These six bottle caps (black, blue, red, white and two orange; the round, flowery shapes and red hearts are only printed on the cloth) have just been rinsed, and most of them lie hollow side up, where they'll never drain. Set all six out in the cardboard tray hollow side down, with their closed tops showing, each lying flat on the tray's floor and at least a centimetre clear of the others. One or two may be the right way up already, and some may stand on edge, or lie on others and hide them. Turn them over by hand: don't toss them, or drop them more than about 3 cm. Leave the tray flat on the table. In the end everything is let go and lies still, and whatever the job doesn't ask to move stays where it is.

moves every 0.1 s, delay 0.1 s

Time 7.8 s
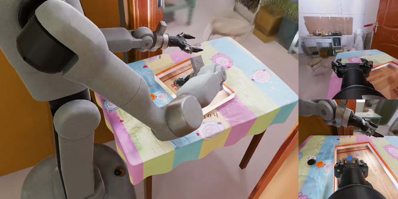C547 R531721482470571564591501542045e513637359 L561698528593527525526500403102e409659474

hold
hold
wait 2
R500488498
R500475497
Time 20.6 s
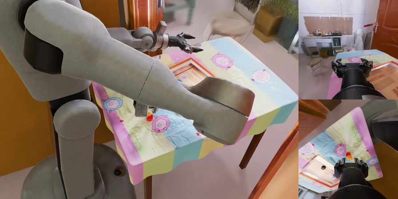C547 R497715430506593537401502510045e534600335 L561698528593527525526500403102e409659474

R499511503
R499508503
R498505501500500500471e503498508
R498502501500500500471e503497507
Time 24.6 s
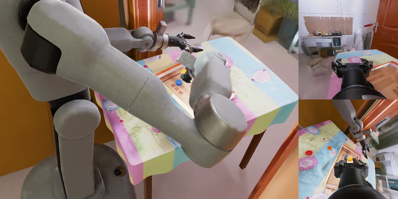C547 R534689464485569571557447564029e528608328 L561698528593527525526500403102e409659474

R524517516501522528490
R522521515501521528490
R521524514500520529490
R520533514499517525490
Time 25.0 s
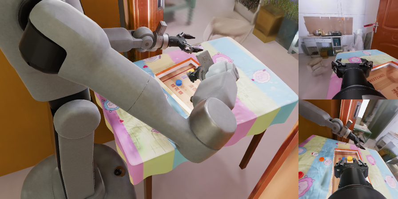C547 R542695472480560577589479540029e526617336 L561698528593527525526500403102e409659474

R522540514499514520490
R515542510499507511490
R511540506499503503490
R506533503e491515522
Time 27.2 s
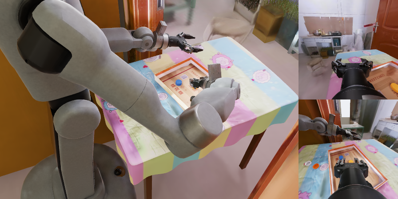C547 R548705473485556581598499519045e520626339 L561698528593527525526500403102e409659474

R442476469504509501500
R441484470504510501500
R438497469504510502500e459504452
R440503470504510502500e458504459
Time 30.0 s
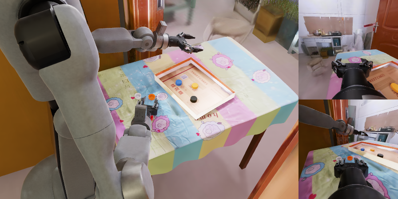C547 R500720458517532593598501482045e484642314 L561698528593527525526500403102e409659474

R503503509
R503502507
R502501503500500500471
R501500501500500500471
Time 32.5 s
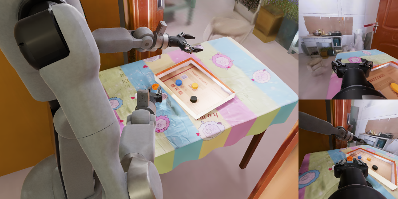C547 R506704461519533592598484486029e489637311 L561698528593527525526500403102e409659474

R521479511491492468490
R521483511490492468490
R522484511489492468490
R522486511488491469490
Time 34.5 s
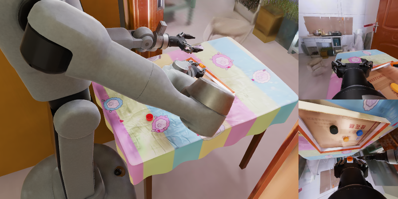C547 R559699484550546574422487561029e530616353 L561698528593527525526500403102e409659474

R518539506491495489490
R514538503497499496490
R507535500
R503529500
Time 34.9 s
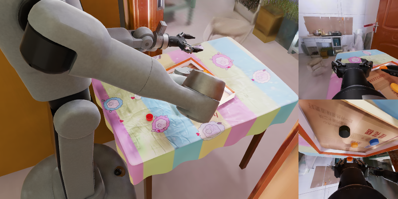C547 R565713487551546572419499558029e528620362 L561698528593527525526500403102e409659474

R501520500
R500516499
R499509499499500500518
R499504499499500500518e496507497
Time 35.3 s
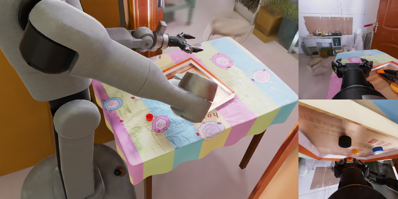C547 R565719487552546572419500558032e525624365 L561698528593527525526500403102e409659474

R498502500500500500513e496506496
R499503499
R499503499
hold
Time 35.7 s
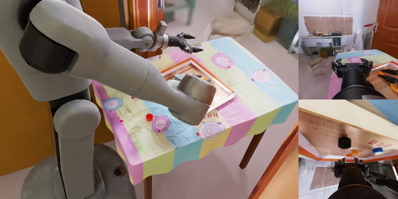C547 R565719487552546572419500558045e525625364 L561698528593527525526500403102e409659474

hold
hold
R497488498
R495475495
R489462488503501504500
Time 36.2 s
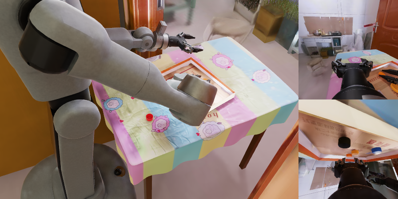C547 R564715486552547572419500559045e526622360 L561698528593527525526500403102e409659474

R482456481505503508500
R477462477509508518500
R473469477514511526500
R474477477515512528500
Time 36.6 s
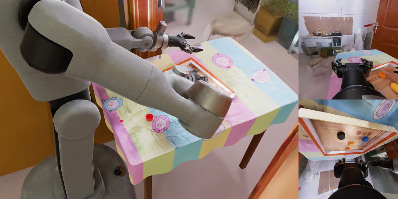C547 R557703477549550572427479565045e529617347 L561698528593527525526500403102e409659474

R474484475513513528500
R475485476513513528500
R474487476513514528500
R476490474511515527500
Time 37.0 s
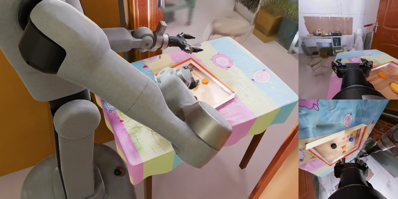C547 R546696466540556573463437568045e523618329 L561698528593527525526500403102e409659474

R474492475511514528500
R475493475511515528500e475505465
R476495473509516527500e473505466
R474497474509516528500
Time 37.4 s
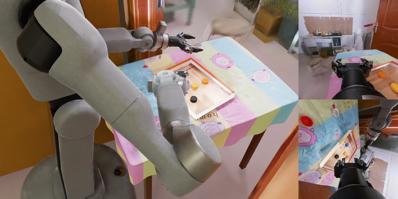C547 R537695456533560573503422563045e515619316 L561698528593527525526500403102e409659474

R475498474509517528500
R476500473507517527500
R475501474506517527500
R476501474506517527500
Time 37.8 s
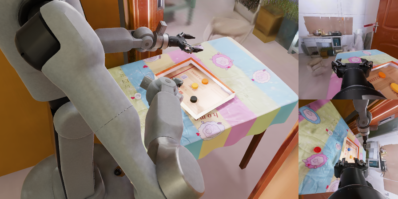C547 R524695444524565573555430545045e504618303 L561698528593527525526500403102e409659474

R476503474505517528500
R476505474504518528500
R476506475504518527500
R476509474503519527500
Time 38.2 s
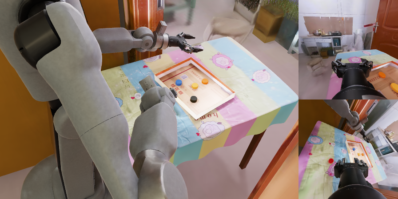C547 R514697434515568572589459521045e496615295 L561698528593527525526500403102e409659474

R477510474502519527500
R475513475501517524500
R475516475501515521500
R477520479500510514500
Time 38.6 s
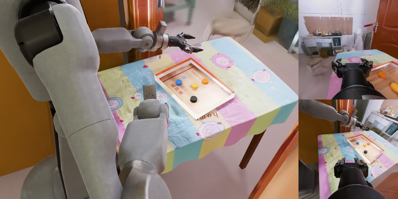C547 R503702424507570571600494495045e490612289 L561698528593527525526500403102e409659474

R484523482499506507500e487501494
R489521491500502504500e489507499
R494519497
R499511500
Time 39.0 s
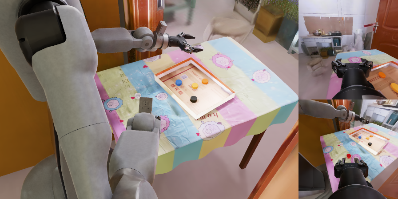C547 R498710420506571570600501491045e486612287 L561698528593527525526500403102e409659474

R499504500
hold
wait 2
R499505503505500499500
R499510506511500498500
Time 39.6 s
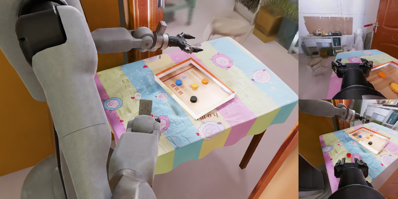C547 R498711420506569572600500491045e485614288 L561698528593527525526500403102e409659474

R498516503514501499500
R499517503516501499500
R499518503516500499500
R500517504516500499500
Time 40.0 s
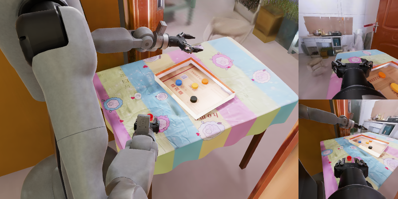C547 R498715425508547588600500491045e481621291 L561698528593527525526500403102e409659474

R501516506514501499500
R501517507512501499500
R501513509506500499500
R502512508
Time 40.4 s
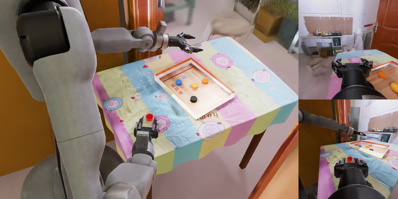C547 R498719428509531595600501491045e478629296 L561698528593527525526500403102e409659474

R503504509
R502503507
R501502503500500500472
R501500501500500500472
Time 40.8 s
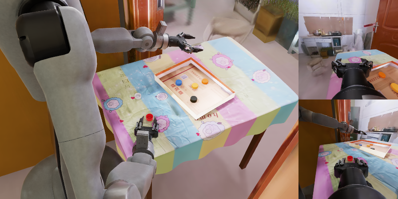C547 R498721431509531595600500491041e477632298 L561698528593527525526500403102e409659474

R501500500500500500481
R501500500500500500489e494502500
R501495500500500500489e494499497
R501491499500500500489
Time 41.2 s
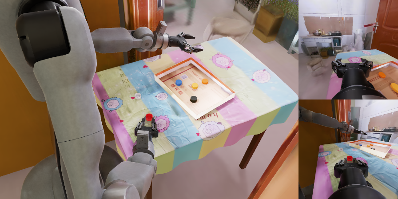C547 R498721431509532595600500491028e477632298 L561698528593527525526500403102e409659474

R500481498
R501474497
R501474499
R500476500
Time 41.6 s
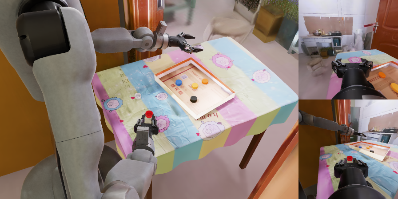C547 R498713430508532595600500491028e477628294 L561698528593527525526500403102e409659474

R500486500
R501495499
hold
hold
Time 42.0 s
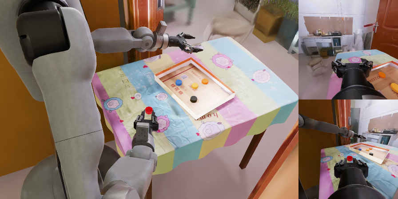C547 R498709430508531595600500491028e478625293 L561698528593527525526500403102e409659474

R510489505499500496490
R520477510498499491490
R528470516496497479490
R531472518494496470490
R528475519494496468490
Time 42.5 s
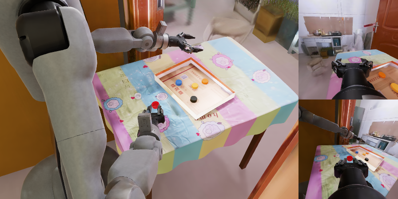C547 R506703434513535593597478495028e480624292 L561698528593527525526500403102e409659474

R527479518493496468490
R527482518491495469490
R526482518490494469490
R528483519490494469490
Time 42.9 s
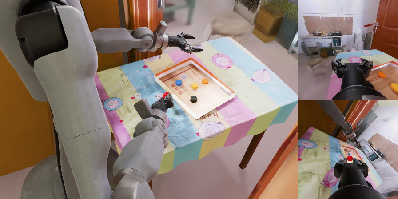C547 R519696441525539589572431510028e485625295 L561698528593527525526500403102e409659474

R527486519489494470490
R527488519488494470490
R528489519487494470490
R528491519486493471490
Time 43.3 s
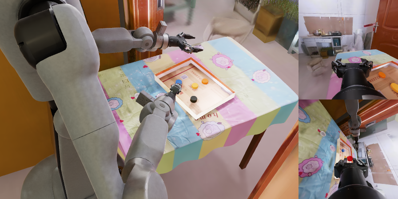C547 R531692448536541584532410530028e492627301 L561698528593527525526500403102e409659474

R528492519485493472490
R530495518484493472490
R529496519484493472490
R531499518482493472490
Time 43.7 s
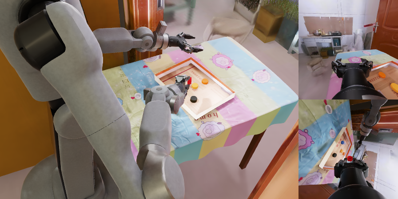C547 R541690454544543579495414550028e500629309 L561698528593527525526500403102e409659474

R530501518481492474490
R530502518481492474490e521502529
R530504518481492474490e519502531
R528509518480492476490
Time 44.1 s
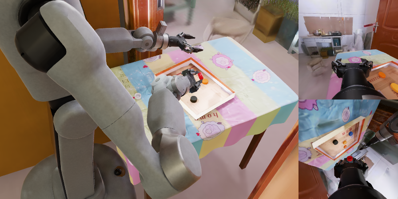C547 R554691462553545572453445569028e510629322 L561698528593527525526500403102e409659474

R530511516479493476490
R531516517478492476490
R530521518477492477490
R529528515485495484490
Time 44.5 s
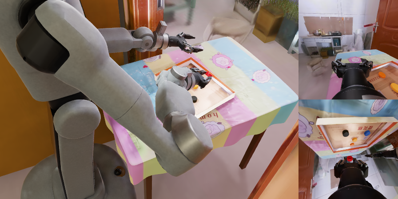C547 R564697468560546565434484573028e517629335 L561698528593527525526500403102e409659474

R525534514492498492490
R520537506496500497490
R514532506
R508528501
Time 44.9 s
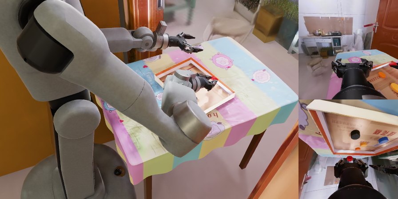C547 R572709474563546563430499571028e518632347 L561698528593527525526500403102e409659474

R504525500
R502517500
R501513499
R500506500500500499518
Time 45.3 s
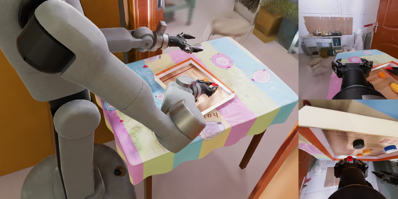C547 R574718474563546562430499572028e516635351 L561698528593527525526500403102e409659474

R500502500500500499518
R500500501500500500514
hold
hold
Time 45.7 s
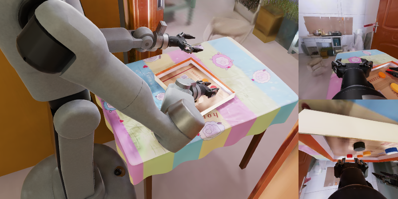C547 R574719474563546562430500571045e516635351 L561698528593527525526500403102e409659474

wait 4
R497487498
R494473496
R484459493505502505500
R473453491510503510500
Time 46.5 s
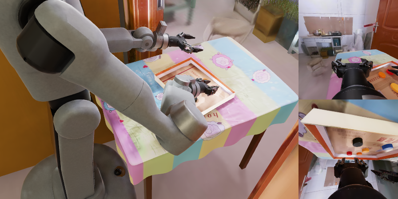C547 R571711472563547562432496573045e516633345 L561698528593527525526500403102e409659474

R465462490517505518500
R463474489521507525500
R464483487521507527500
R466485488520508527500
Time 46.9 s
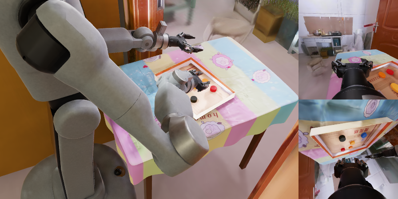C547 R557699467553549570447455572045e512631331 L561698528593527525526500403102e409659474

R466490487519509528500
R465491488518508529500
R466495486516509529500
R466495486516509529500
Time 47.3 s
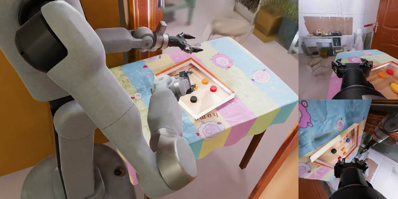C547 R544697463542550576478425562045e505632320 L561698528593527525526500403102e409659474

R464498487515509530500
R465501486513509531500
R465502488512508531500
R466503487511508532500
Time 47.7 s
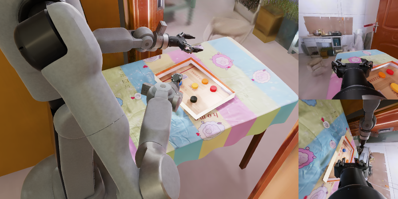C547 R527697458527550582530415542045e495633310 L561698528593527525526500403102e409659474

R466505487509509532500
R466507488508509532500
R465508489507508533500
R467510488506508533500
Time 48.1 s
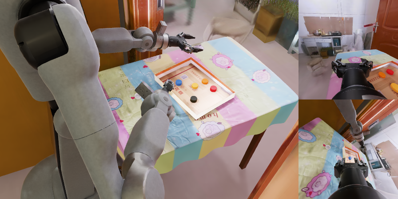C547 R512699453512549586573437525045e486633304 L561698528593527525526500403102e409659474

R467512488504508533500
R466515488503508533500
R466517489502507532500
R465521490501506531500
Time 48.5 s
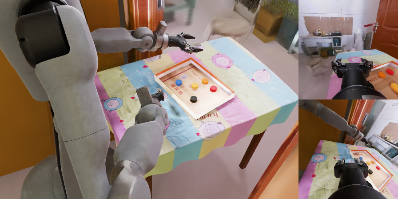C547 R499703450500547588595474514045e480634301 L561698528593527525526500403102e409659474

R470522494500505520500
R474523496499503511500
R481520500500501506500
R488520502
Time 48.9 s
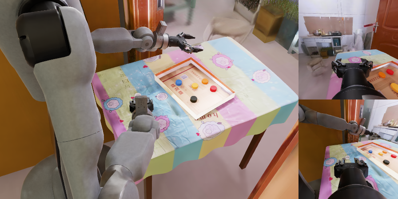C547 R488711448493546589600500508045e475636301 L561698528593527525526500403102e409659474

R495513502
R497505500
hold
hold
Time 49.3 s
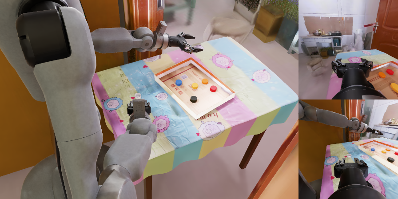C547 R486715448493546589600501508045e473639304 L561698528593527525526500403102e409659474

hold
R499504505502500500500
R498508511504500500500
R498512516507500501500
R499512519509500501500
R499513517507500501500
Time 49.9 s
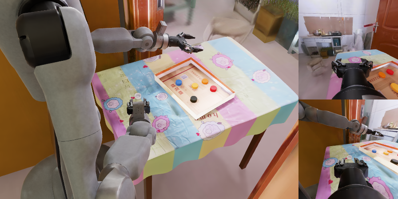C547 R485717454493537592600500508045e472642308 L561698528593527525526500403102e409659474

R499512516505500500500
R500509513
R499507511
R500503509
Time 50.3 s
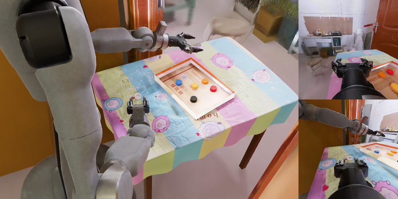C547 R484721459492532595600500508045e470647315 L561698528593527525526500403102e409659474

R501502507
R501502504500500500471
R501501502500499500471
R500500501500499500480
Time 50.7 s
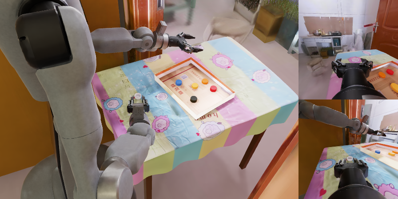C547 R484722462492532595600500508028e471648317 L561698528593527525526500403102e409659474

R501499501500500500489
R500495500500500500489
R500491499500500500489
R500482498
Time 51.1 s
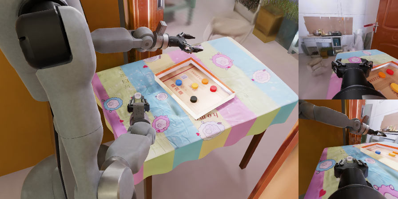C547 R484720462492531595600500509028e471648316 L561698528593527525526500403102e409659474

R501475497
R501473499
R500476499
R500486499
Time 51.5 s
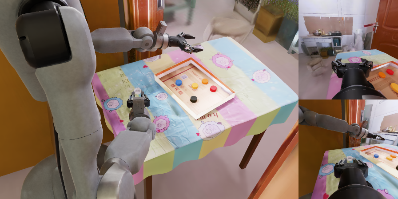C547 R485712461492532594600500508028e471645312 L561698528593527525526500403102e409659474

R501495499
hold
hold
R511488500500500494490
R521476501499500488490
